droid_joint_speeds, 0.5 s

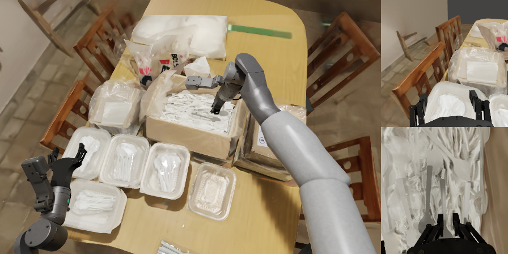R joints 66 27 -61 -34 -7 33 68, 601 -307 83, 18 13 -98, 83 -54 8, 16. L joints -1 8 0 -103 -8 29 -7, 574 209 176, 95 -16 -25, -16 -99 2, 72. Camera 251 -87 803, 39 -14 -91, -33 -94 0

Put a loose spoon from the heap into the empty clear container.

[0.02, -0.09, -0.01, 0.19, 0.00, -0.10, 0.00, 0.79, 0.00, 0.00, 0.00, 0.00, 0.00, 0.00, 0.00, 0.00]
